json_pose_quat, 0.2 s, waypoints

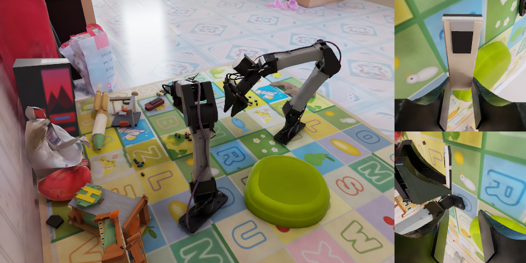R 178 -43 180, 31 62 -72, -31 -65 -69, 43. L 186 72 127, -30 -53 -80, -42 -68 60, 30. Camera -418 802 873, 53 -58 -62, -73 -68 0
{"right": {"position": [0.178, -0.043, 0.180], "rotation": [0.362, -0.904, 0.207, -0.090], "gripper": 0.043}, "left": {"position": [0.186, 0.072, 0.127], "rotation": [0.309, 0.913, -0.256, -0.076], "gripper": 0.030}}

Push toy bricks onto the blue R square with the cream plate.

{"right": {"position": [0.188, -0.016, 0.173], "rotation": [0.392, -0.886, 0.228, -0.095]}, "left": {"position": [0.189, 0.056, 0.125], "rotation": [0.345, 0.906, -0.228, -0.086], "gripper": 0.000}}
